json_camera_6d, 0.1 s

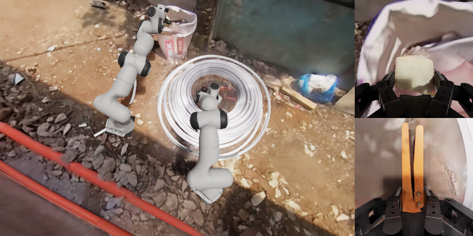R 275 -118 1732, 0 36 93, -52 80 -31, 34. L -99 -832 1661, 26 -25 93, 91 38 -15, 64. Camera 1614, 0 -35 -93
{"right": {"position": [0.275, -0.118, 1.732], "rotation": [0.855, 0.486, -0.183, -0.519, 0.797, -0.308], "gripper": 0.034}, "left": {"position": [-0.099, -0.832, 1.661], "rotation": [0.319, -0.889, -0.327, 0.913, 0.382, -0.146], "gripper": 0.064}}

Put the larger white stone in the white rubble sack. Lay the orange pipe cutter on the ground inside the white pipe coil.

{"right": {"position": [0.275, -0.119, 1.730], "rotation": [0.855, 0.486, -0.183, -0.519, 0.797, -0.308], "gripper": 0.065}, "left": {"position": [-0.099, -0.833, 1.660], "rotation": [0.320, -0.890, -0.325, 0.912, 0.382, -0.147], "gripper": 0.085}}
